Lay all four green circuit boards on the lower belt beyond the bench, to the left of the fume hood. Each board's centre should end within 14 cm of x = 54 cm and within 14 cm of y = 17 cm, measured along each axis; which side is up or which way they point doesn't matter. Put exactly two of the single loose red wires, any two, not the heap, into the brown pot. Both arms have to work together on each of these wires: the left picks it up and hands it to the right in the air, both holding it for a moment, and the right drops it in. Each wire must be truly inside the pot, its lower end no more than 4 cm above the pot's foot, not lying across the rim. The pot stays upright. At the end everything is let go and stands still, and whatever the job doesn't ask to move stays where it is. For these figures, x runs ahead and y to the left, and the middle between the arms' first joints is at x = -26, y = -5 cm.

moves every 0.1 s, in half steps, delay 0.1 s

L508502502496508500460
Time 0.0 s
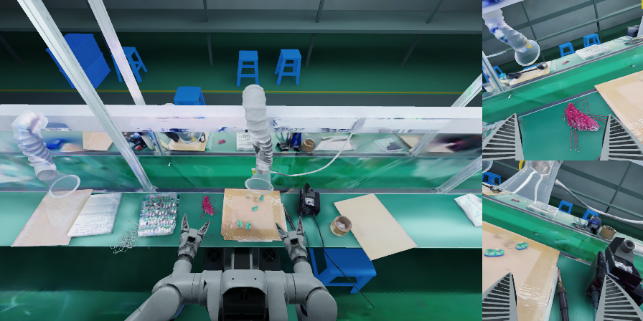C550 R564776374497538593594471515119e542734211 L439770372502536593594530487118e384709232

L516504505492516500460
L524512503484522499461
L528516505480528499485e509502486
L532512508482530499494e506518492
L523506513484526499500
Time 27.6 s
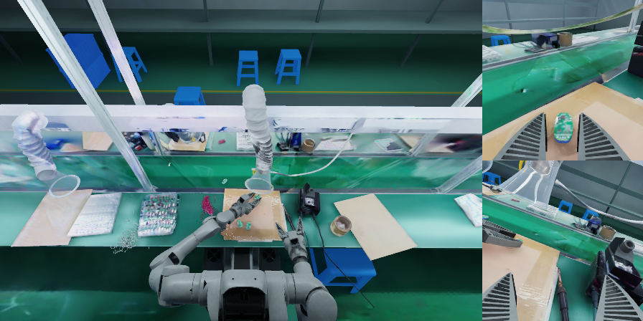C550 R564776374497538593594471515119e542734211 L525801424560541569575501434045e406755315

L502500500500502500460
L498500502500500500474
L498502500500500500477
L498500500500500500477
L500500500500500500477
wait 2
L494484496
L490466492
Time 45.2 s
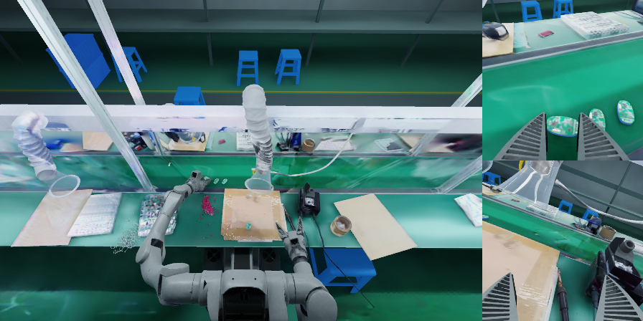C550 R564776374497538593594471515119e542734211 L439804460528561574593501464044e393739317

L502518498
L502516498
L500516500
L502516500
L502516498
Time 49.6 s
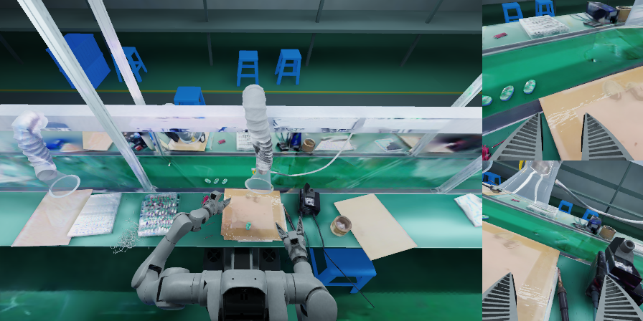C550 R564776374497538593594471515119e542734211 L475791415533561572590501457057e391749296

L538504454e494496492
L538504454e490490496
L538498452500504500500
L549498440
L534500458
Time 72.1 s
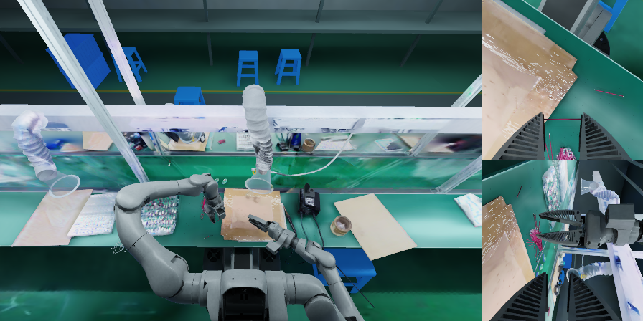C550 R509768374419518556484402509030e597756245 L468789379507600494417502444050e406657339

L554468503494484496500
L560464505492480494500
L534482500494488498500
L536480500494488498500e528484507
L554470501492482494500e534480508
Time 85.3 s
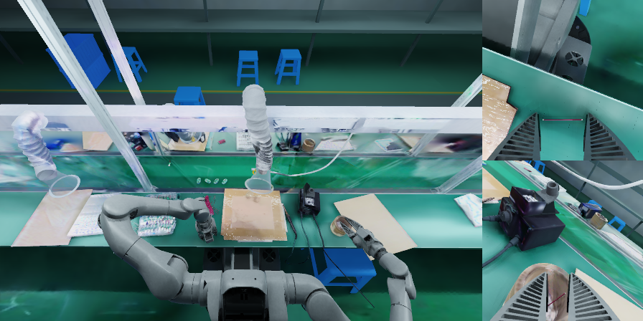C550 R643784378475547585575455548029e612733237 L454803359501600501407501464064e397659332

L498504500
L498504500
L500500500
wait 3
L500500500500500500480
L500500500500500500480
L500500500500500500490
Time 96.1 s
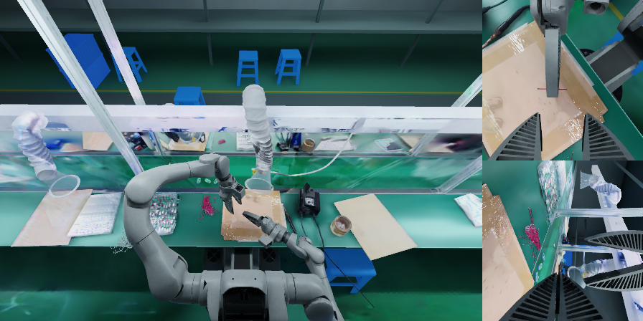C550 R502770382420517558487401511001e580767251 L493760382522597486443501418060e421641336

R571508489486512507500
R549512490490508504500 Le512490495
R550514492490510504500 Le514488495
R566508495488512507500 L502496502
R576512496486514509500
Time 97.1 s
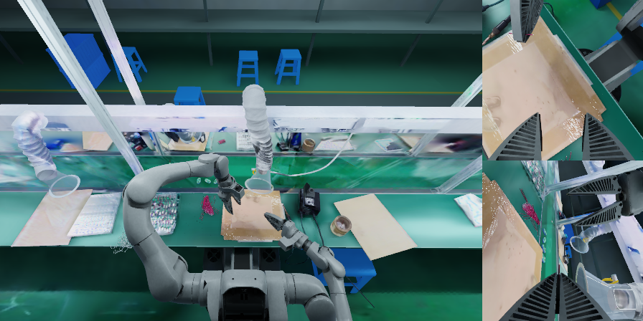C550 R533769380431517570506405530001e585759239 L492760382522597486443501418060e423639335

R552514495490510504500
R566508495488512507500
R576512494486514509500
R552512495490510506500
R550512494490510504500 Le514490497
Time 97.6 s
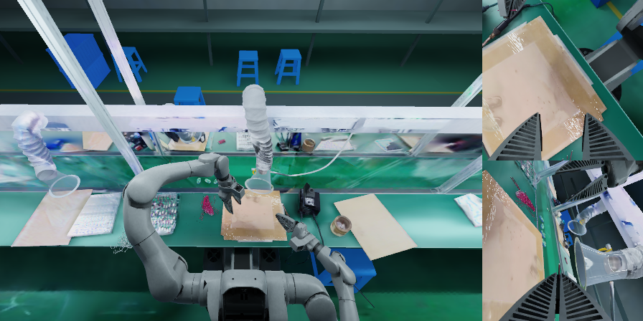C550 R548770380437519575516409537001e587755234 L492760382521597486443501418060e424638335

R566506495488512507500e521474481 Le514490495
R576510494486514507500e523472481
R550512494488510503500
R550512494488508505500
R564506493488512507500
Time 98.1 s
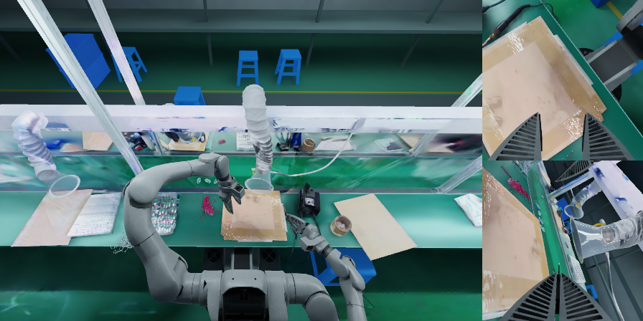C550 R563770379443522579526414543001e590750230 L492760382521597486443501418060e426637334

R576510494486514507500
R550510494490510504500
R550510494490510504500 Le514492497
R564504493488512507500 Le514490497
R576508494486514509500
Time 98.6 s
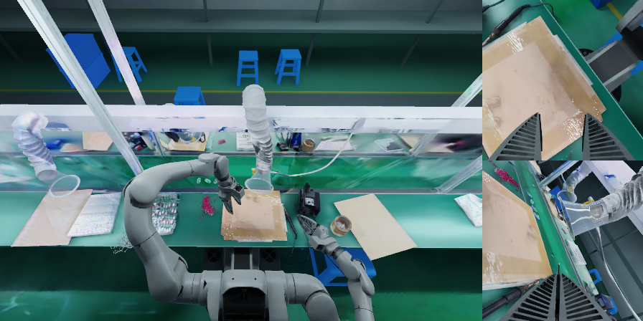C550 R578770379450526583537420547001e593746228 L492760382522597486443501418060e427637334

R550510494490508506500
R550510494490508504500
R566506495488512507500
R576508494486514507500
R550508494490508504500
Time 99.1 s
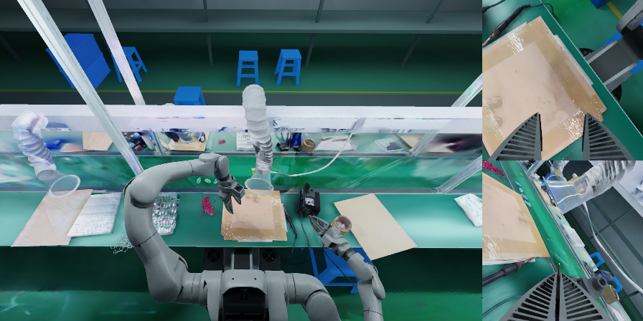C550 R595771378457530585548428550001e596743228 L492760382521597486443501418060e428636334

R548506494490508506500
R564504495488512507500 Le512492497
R576508494486514507500 Le514492497
R550506494490510506500
R550506494490510506500
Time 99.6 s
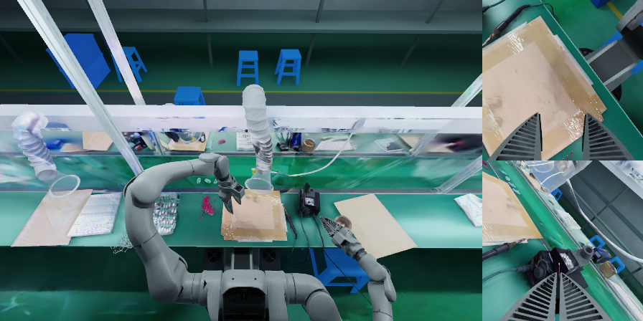C550 R610772377463535586558436551001e600740228 L492760382521597486443501418060e429635333

R564504495488512507500
R574506494486514507500
R548504494490508506500
R550506496490508506500
R566506497488512507500
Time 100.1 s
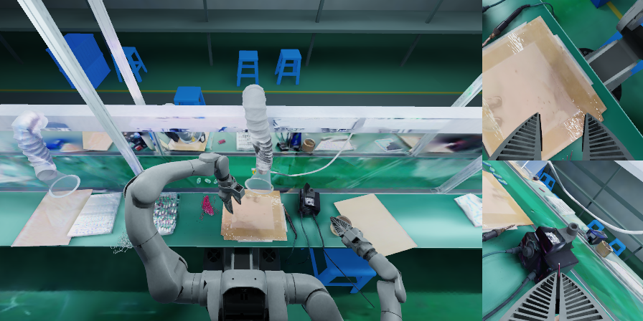C550 R624772376469540586567445550001e604737230 L492760382521597486443501418060e429635333

R568506495488512507500
R548504496490508506500
R530518501494506502500 Le512494497
R518530505 Le514494497
R512532507498502502500
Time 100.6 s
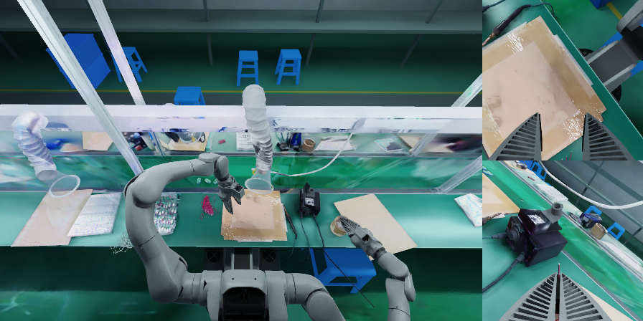C550 R637776376474546585574453548001e608735233 L492760382522597486443501418060e430635333

R510520508
R506516508500500500500
R504514506
R504512504
R504508504498500500500
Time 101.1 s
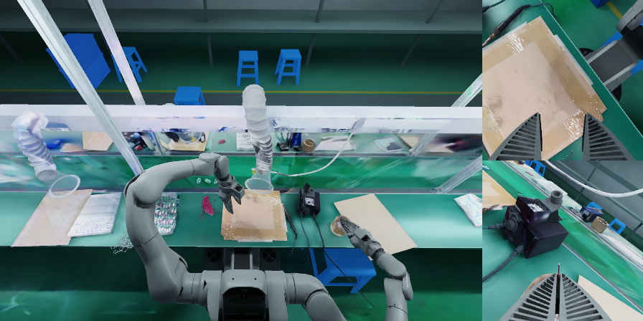C550 R639781377474546585575454548001e608737235 L492760382521597486443501418060e431634333

R502508504
R502510504
R502512504
R502508502
Le510496498
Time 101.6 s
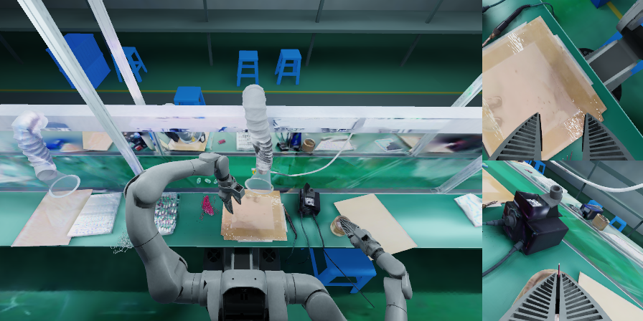C550 R640783378474547584576455548001e609738236 L492760382521597486443501418060e431634333

Le510496498
hold
hold
hold
hold
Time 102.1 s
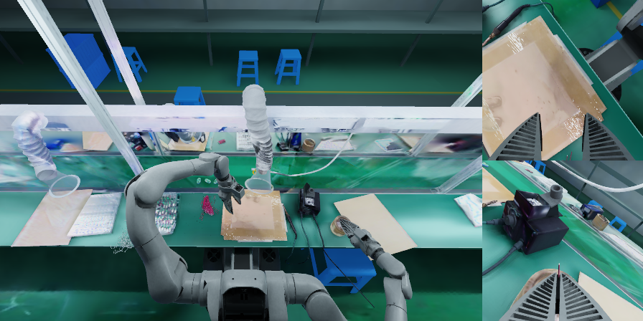C550 R640784378474547584575455548001e609738237 L492760382521597486443501418060e432634332

hold
R502500502500500500530
R506500502500500500530
R504500500500500500519
hold
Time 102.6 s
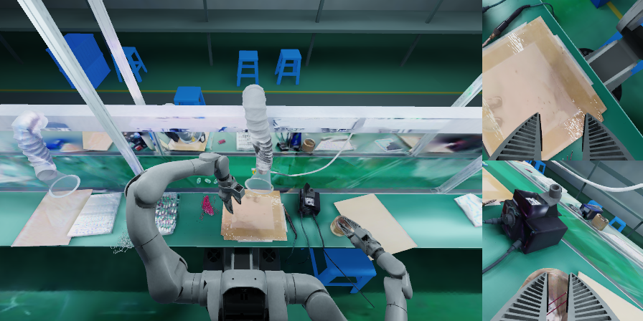C550 R641784378475547585575455548028e609738237 L492759382521597486443501418060e432634332

R500486494
R503474488
R511466473488506503500
R516470459476510505500
R514478453468510504500
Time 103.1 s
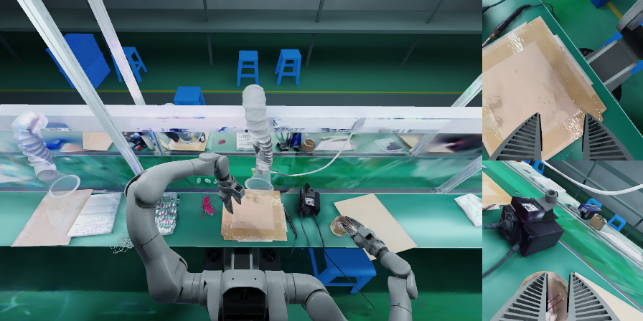C550 R642777375476550583577457548029e610734235 L492760382521597486443501418060e432634332

R514484451466508506500
R514484451466508506500
R514484453468510506500e523462511
R505494472480506503500e512486509
R500498492494502502500
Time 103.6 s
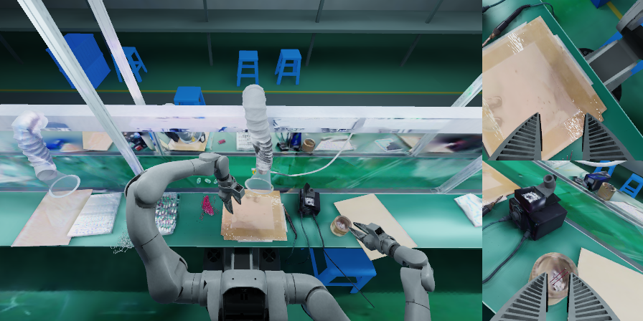C550 R647773364479569569582474551029e616722234 L492760382521597486443501418060e432634332

hold
R502496498
R502496498
R502496500
R502496500
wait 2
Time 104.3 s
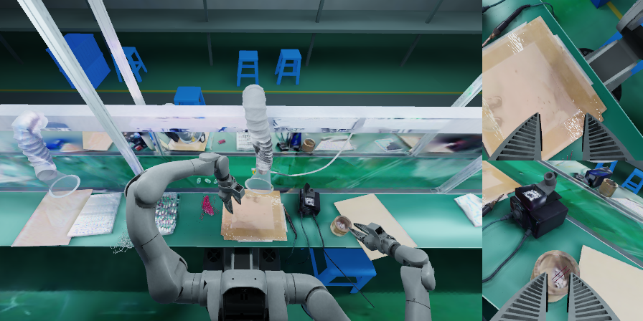C550 R647773363479570568582475551029e616722234 L492760382521597486443501418060e432634332

hold
hold
hold
hold
hold
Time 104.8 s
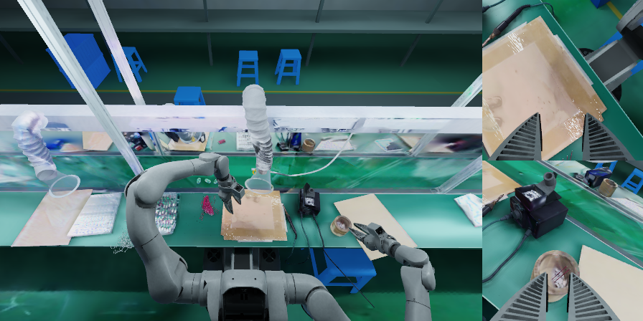C550 R647772363479570568582475551029e616722234 L492760382521597486443501418060e432634332

hold
hold
hold
hold
hold
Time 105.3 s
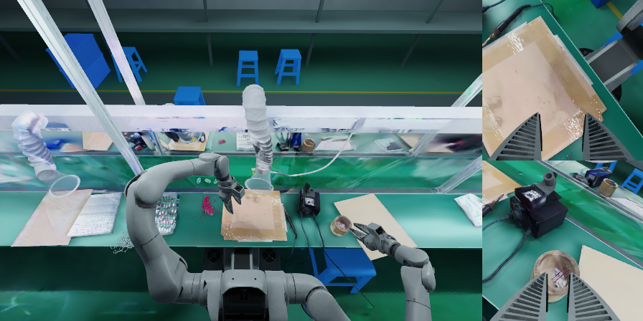C550 R647772363479570568582475551029e616722234 L492760382521597486443501418060e432634332

done
